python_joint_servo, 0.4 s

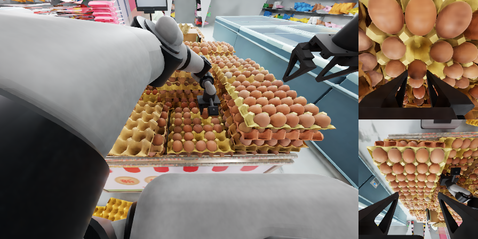R joints -74 98 -39 -119 -8 -74 -70, 361 -278 379, 30 0 -95, 0 100 0, 89. L joints -91 -9 -105 -43 1 -45 -51, 507 -73 112, 0 1 -100, -5 100 1, 42. Torso joints 443. Base. Camera 64 60 526, 69 1 -73, 1 -100 -1
right.servo_j([-1.296, 1.714, -0.684, -2.080, -0.131, -1.297, -1.222])
right.gripper.move(0.089)
left.servo_j([-1.595, -0.150, -1.830, -0.746, 0.021, -0.780, -0.894])
left.gripper.move(0.042)
torso.move(0.443)
base.move(0.000, 0.000, 0.000)

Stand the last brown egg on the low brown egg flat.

left.servo_j([-1.575, -0.159, -1.835, -0.738, 0.005, -0.772, -0.880])
left.gripper.move(0.038)
